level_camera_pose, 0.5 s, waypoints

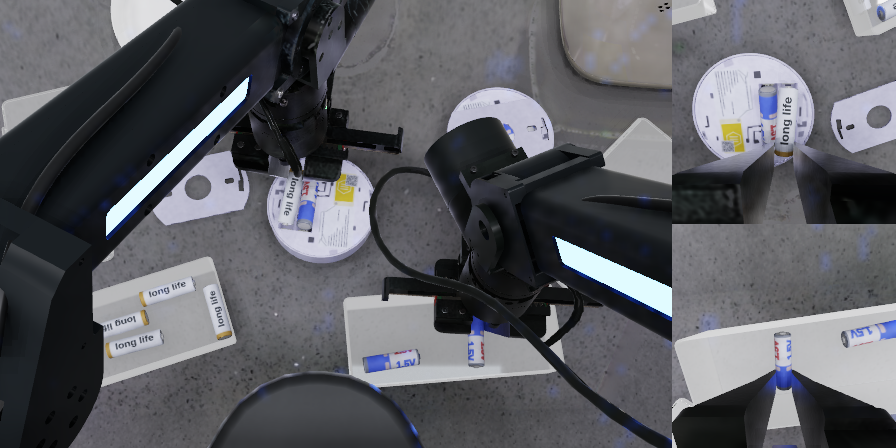R 121 700 134, -1 100 -9, -100 0 6, 13. L -37 650 255, 0 100 -1, -99 0 15, 13. Camera 719, 0 95 30, 100 0 0
R530675284499600491400500506013 L491662314500600499401500515013

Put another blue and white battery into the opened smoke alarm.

R530672283500600491400501506000 L488656312501600499400501505000
